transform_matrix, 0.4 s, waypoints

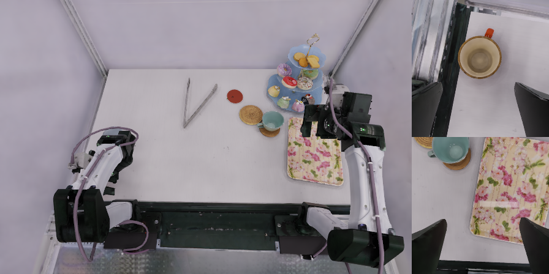R 266 -322 244, 70 5 -71, 4 -100 -3, 86. L 123 422 107, -15 79 -59, 98 19 0, 86. Camera -178 14 941, 50 3 -86, 3 -100 -2
right matrix: 0.712 0.041 0.701 0.266 0.008 -0.999 0.049 -0.322 0.702 -0.029 -0.711 0.244; gripper: 0.086
left matrix: -0.112 0.982 -0.154 0.123 0.577 0.191 0.794 0.422 0.809 0.000 -0.587 0.107; gripper: 0.086

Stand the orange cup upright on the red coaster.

right matrix: 0.718 0.008 0.696 0.264 -0.002 -1.000 0.014 -0.329 0.696 -0.011 -0.718 0.242
left matrix: -0.108 0.982 -0.152 0.123 0.582 0.186 0.792 0.431 0.806 -0.003 -0.592 0.052
